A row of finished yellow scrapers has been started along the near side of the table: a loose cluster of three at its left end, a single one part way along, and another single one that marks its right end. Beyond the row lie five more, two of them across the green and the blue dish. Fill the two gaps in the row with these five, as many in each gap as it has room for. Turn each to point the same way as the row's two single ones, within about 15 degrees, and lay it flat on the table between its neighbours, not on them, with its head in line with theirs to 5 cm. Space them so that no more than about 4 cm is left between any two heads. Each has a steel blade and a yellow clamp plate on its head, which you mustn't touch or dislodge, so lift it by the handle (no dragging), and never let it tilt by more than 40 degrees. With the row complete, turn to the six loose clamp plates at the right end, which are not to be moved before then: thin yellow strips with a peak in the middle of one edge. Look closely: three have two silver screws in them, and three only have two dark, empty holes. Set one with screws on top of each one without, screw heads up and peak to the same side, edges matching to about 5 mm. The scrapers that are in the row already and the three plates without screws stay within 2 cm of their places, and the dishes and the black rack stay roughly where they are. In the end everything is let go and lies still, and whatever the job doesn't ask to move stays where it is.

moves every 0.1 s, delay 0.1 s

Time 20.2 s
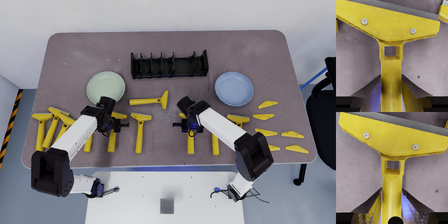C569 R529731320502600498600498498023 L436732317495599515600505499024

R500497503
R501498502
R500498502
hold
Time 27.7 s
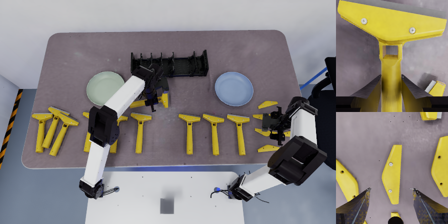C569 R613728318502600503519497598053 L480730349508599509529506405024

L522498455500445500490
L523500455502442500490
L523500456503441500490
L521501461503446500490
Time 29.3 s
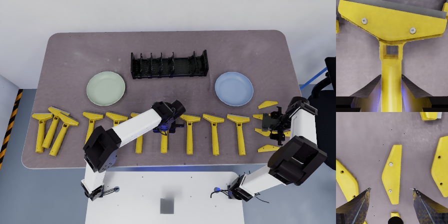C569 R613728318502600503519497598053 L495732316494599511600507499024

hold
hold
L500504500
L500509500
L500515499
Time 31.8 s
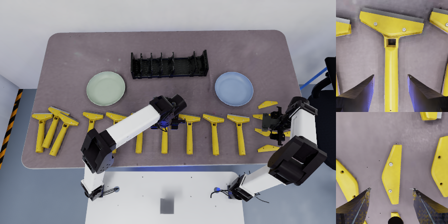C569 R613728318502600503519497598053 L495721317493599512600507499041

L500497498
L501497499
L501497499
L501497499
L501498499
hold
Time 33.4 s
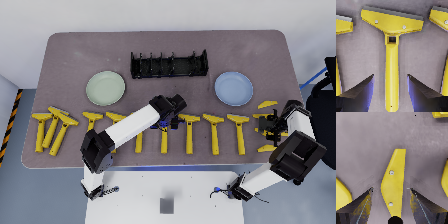C569 R614737318502600502519497598045 L495719316493599511600507499041

R500510499
R501507499
R500507499
R500507499500500500494
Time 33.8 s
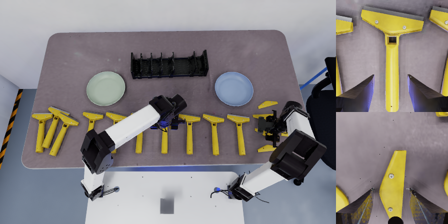C569 R614739318502600503519497598044 L495719316493599511600507499041

R501507499500500500494
R501507500500500500489
R501507500500500500489
R500507500500500500489
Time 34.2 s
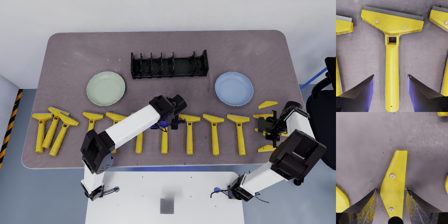C569 R614739318502600503519497598033 L495719316493599511600507499041

R500505500500500500489
R500505500500500500489
R500505500500500500494
R500505500500500500494
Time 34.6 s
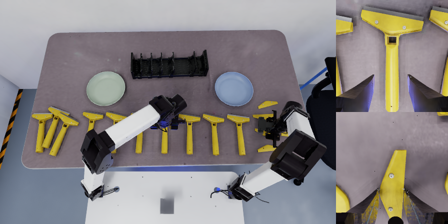C569 R614739318502600503519497598030 L495719316493599511600507499041

R500497500500500500494
R500489500500500500504
R500480502500498500500
R500474504500497500500
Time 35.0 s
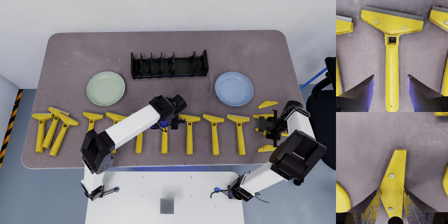C569 R614737318502600503518497598030 L495719316493599511600507499041

R500481511500491500500
R500490516499485500500
R500498516499485500500
R501500513499487500500
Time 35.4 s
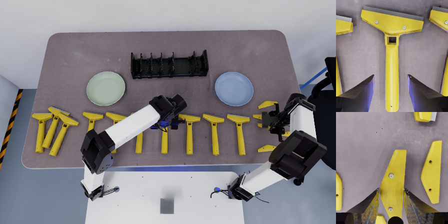C569 R614730323502600504506496600030 L495719316493599511600507499041

R501500509499491500500
R501500506499493500500
R500501501499496500500
hold
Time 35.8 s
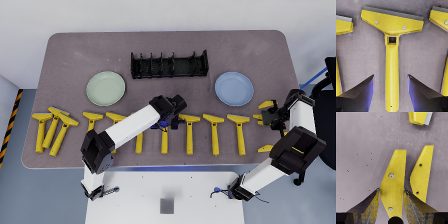C569 R614730326501600503495497600030 L495719316493599511600507499041

hold
hold
R499501505
R499501511
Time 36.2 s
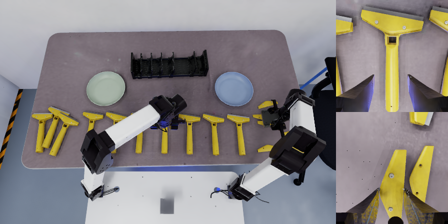C569 R614730326501600503494497600030 L495719316493599511600507499041

R499502518
R499504521
R499510518
R499515515
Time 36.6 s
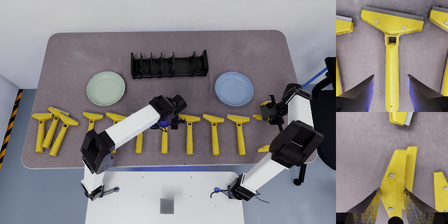C569 R614732333501600503493497600030 L495719316493599511600507499041

R501514511
R501512508
R502507504
R502505502
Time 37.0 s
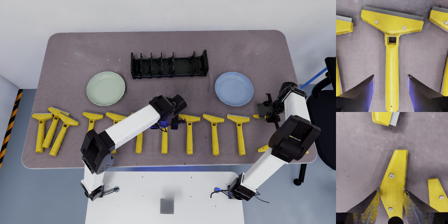C569 R613736337501600503493497600030 L495719316493599511600507499041

R501504500500501500514
R501503500500501500514
R501502499500501500509
R500502499
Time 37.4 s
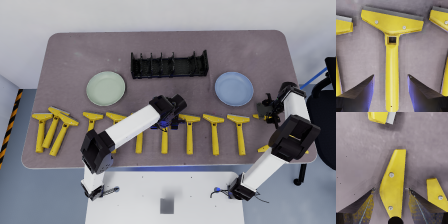C569 R614737338501600503493497600042 L495719316493599511600507499041

R500502499
hold
R501489500
R501477500
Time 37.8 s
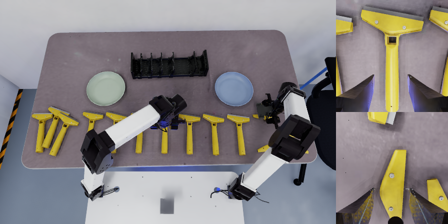C569 R613737337501600503494497600042 L495719316493599511600507499041

R504471509500497500500
R507472517500494500500
R511486531499488500509
R514497541498484501509
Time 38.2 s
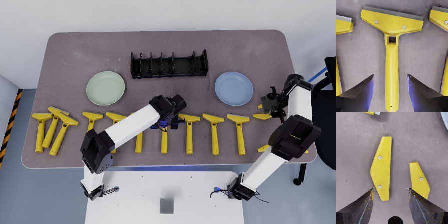C569 R617727343502600505490495599044 L495719316493599511600507499041

R511502534498485501507
R506502521498489501500
R501499508498493501500
R498500502498496500500
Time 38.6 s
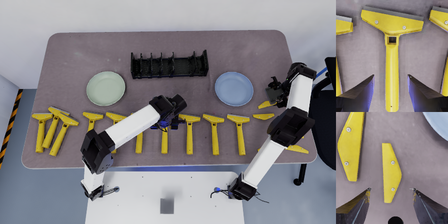C569 R621727354501600504475496597052 L495719316493599511600507499041

R497501499
hold
hold
hold
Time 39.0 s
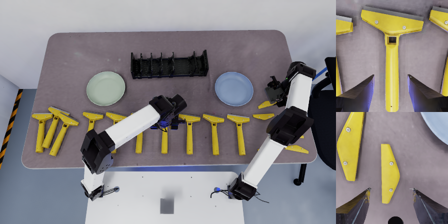C569 R621727355500600503473497596052 L495719316493599511600507499041

hold
hold
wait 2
R500506500
R500511500
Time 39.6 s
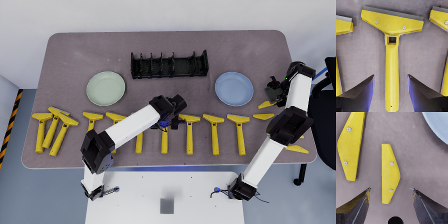C569 R621728354501600503472498596052 L495719316493599511600507499041

R501520500500500501494
R501525501501500500494
R501522502501500500492
R502516503502500500495
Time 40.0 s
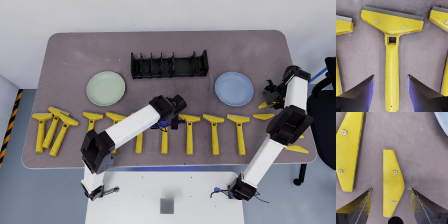C569 R620736354500600501472499596047 L495719316493599511600507499041

R502510503
R501509502
R501506502
R501507501
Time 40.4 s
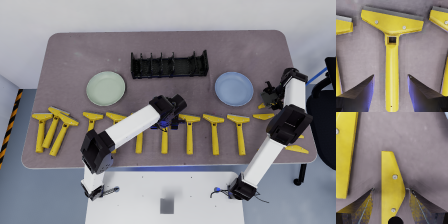C569 R621739354500600502472498596043 L495719316493599511600507499041

R501506501501501500494
R501506501500501500494
R501506501500501500489
R501506500500501501489
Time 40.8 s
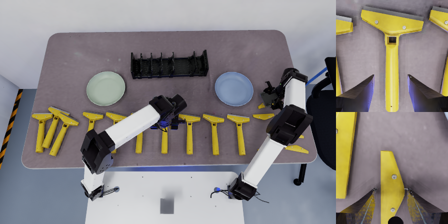C569 R621739354501600503472497596037 L495719316493599511600507499041

R500506500500501501489
R500506500500501501489
R500506500500500501494
R500506500500500501494
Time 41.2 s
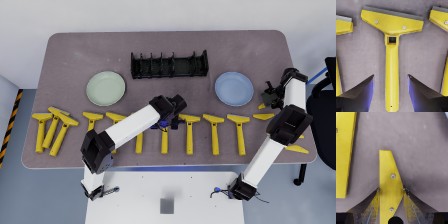C569 R621739354501600503472497596030 L495719316493599511600507499041

R500497500500500501494
R500489501500500501504
R503480497500502501500
R506472493500503500500
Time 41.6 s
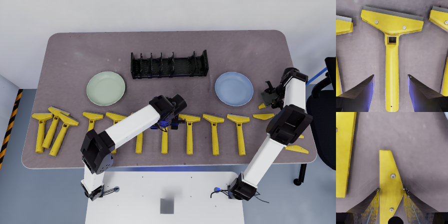C569 R621738354500600502472498596030 L495719316493599511600507499041

R518476479501509500500
R528482467501514500500
R535490460501517499500
R538493459501518499500
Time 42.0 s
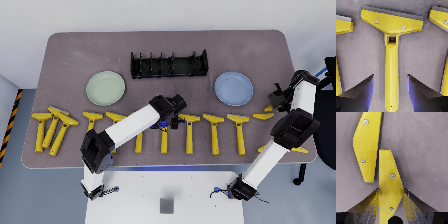C569 R628733345500600501484499599030 L495719316493599511600507499041

R533492466502516499500
R528492471502514499500
R521492478502511499500
R517493482502509499500
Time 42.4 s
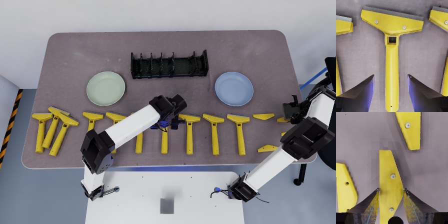C569 R640733332500600501504499600030 L495719316493599511600507499041

R511493489502506499500
R508492493502504499500
R503492498
R501492500
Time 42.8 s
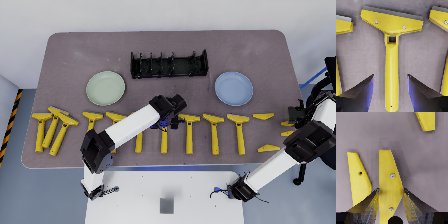C569 R645733328501600501511499599030 L495719316493599511600507499041

R500493501
R500493501
R500493502
R501494501
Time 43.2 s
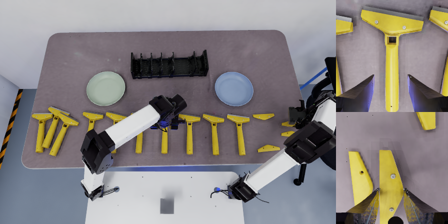C569 R645732328501600502512498599030 L495719316493599511600507499041

R500497501
R500497500
R501498500
hold
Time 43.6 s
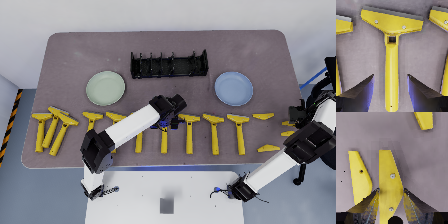C569 R645731328501600503512497599030 L495719316493599511600507499041

hold
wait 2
R500500495
R501500489
R502502482
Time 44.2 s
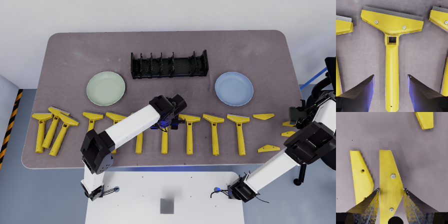C569 R645731327501600503513497599030 L495719316493599511600507499041

R502505479500498500500
R502510481
R501514485
R501514491
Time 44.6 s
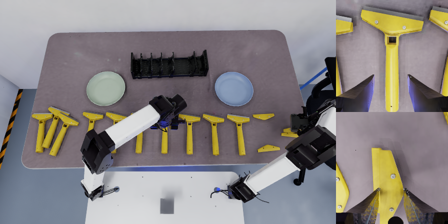C569 R645733319501600502512498599030 L495719316493599511600507499041

R501512495
R501508498
R500505499
R500503500500499499514
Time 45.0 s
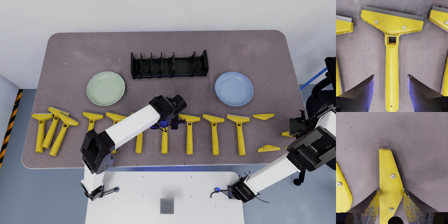C569 R645737317501600503512497599030 L495719316493599511600507499041

R500502500500499500514
R500501500500499500509
hold
hold
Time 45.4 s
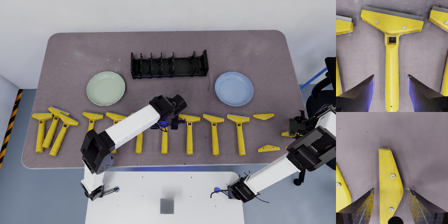C569 R645737317501600503511497599042 L495719316493599511600507499041

hold
hold
R500490500
R500480500
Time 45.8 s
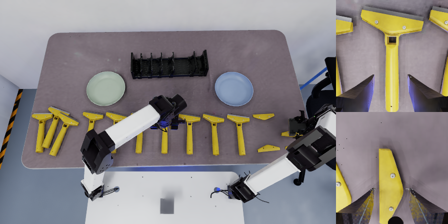C569 R645737317501600503511497599042 L495719316493599511600507499041

R501474491
R501474482500502500500
R503485466499505500509
R504495455499507500509
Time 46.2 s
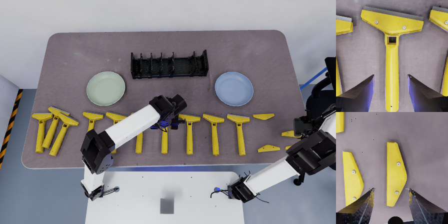C569 R646728313502600503513496599044 L495719316493599511600507499041

R503500461499505501507
R504499474500503500500
R502499489
R500500497
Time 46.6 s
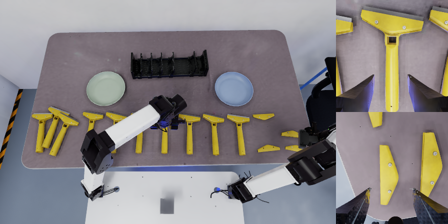C569 R647728300501600502520498598052 L495719316493599511600507499041

hold
hold
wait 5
R500505500
R500511500
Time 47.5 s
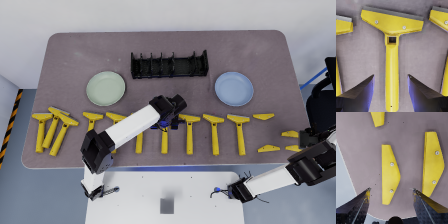C569 R647728300501600503519497598052 L495719316493599511600507499041

R501520500500500500494
R501526500500499500494
R501524500500499500492
R502517501500500499495
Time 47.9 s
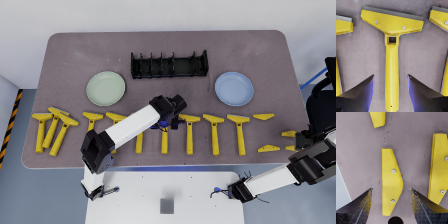C569 R647735299501600502519497598047 L495719316493599511600507499041

R502512501
R501510501
R501508500
R501507500
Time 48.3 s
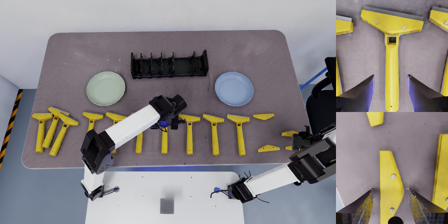C569 R647739300502600503519497598043 L495719316493599511600507499041

R501507499500500501494
R501506499500500500494
R500506500500500500489
R500506501500500500489
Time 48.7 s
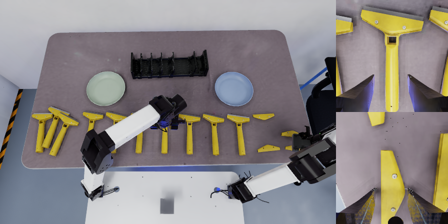C569 R647739299502600503519497598037 L495719316493599511600507499041

R500506501500500501489
R500506501500500501489
R500506501500500501489
R500506501500500501494
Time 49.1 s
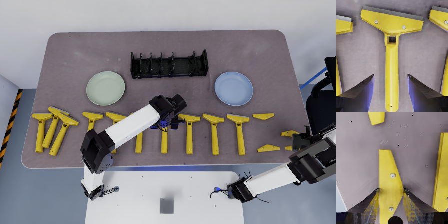C569 R647739299502600502519497598030 L495719316493599511600507499041

R500506501500500501494
R500498501500500501494
R500490501500500501504
R496482500500499501500
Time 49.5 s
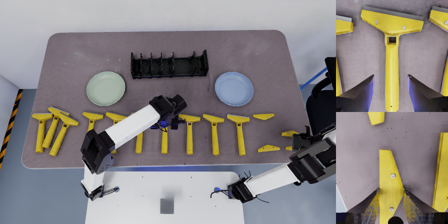C569 R647738300502600502519497598030 L495719316493599511600507499041

R492476499500497500500
R478482499500491500500
R467490499500487500500
R463498499499485501500
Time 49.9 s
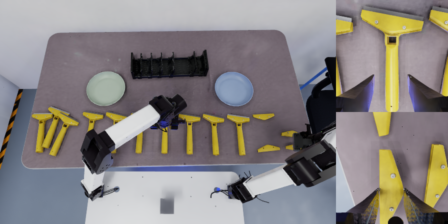C569 R641731299502600503512497599030 L495719316493599511600507499041

R467499499500485500500
R474500499500488500500
R479499500500490500500
R486500500500493499500
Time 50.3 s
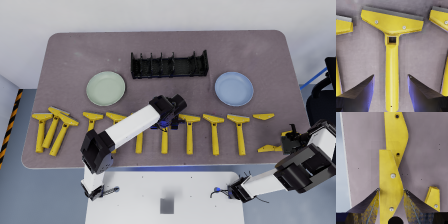C569 R628731298500600503494497600030 L495719316493599511600507499041

R491500500500496499500
R497500500
hold
hold
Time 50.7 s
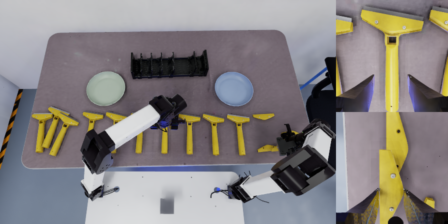C569 R625731298501600503489497599030 L495719316493599511600507499041

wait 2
R495500499
R488500500
R480502501500500500500
R477504502
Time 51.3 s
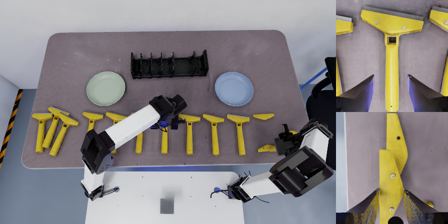C569 R622731298501600503488497599030 L495719316493599511600507499041

R479509502
R484513501500501500500
R490513501
R494510502
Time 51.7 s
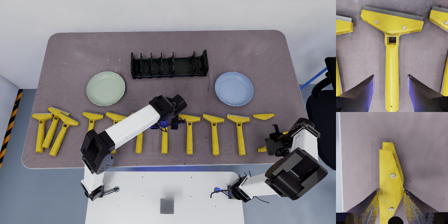C569 R614735298500600503487497599030 L495719316493599511600507499041

R498507502
R500505500
R501503500500501500514
R501501500500501500514
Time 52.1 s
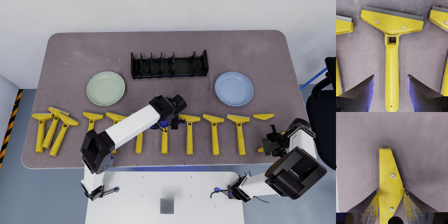C569 R613737299501600503487497599032 L495719316493599511600507499041

R500501500500501500509
hold
hold
hold
